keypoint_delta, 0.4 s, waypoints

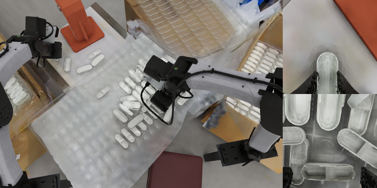R 89 770 257, -8 100 2, 62 4 78, 81. L -366 809 483, 1 90 44, 100 0 -4, 23. Camera 830, 0 94 34, 100 0 0

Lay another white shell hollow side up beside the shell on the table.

R500503500506500504500498496 L500502499514501495487501496
